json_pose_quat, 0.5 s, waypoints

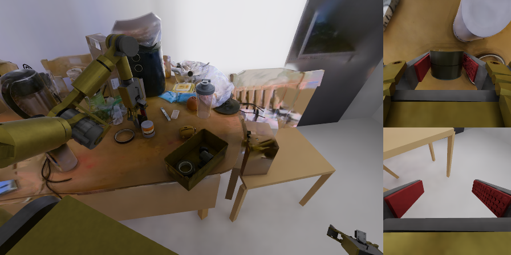R 553 -434 -235, 72 -4 -69, -1 -100 4, 83. L 560 506 27, 0 -10 -100, -100 -8 1, 56. Base. Head 24 42. Camera 53 23 578, 68 30 -66, 41 -91 0
{"right": {"position": [0.553, -0.434, -0.235], "rotation": [0.020, 0.920, 0.000, 0.392], "gripper": 0.083}, "left": {"position": [0.560, 0.506, 0.027], "rotation": [0.035, 0.735, -0.677, 0.034], "gripper": 0.056}, "base": [0.000, 0.000, 0.000], "head": [0.414, 0.731]}

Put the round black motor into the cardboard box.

{"left": {"position": [0.561, 0.508, 0.098], "rotation": [0.033, 0.736, -0.675, 0.036], "gripper": 0.045}, "head": [0.413, 0.731]}
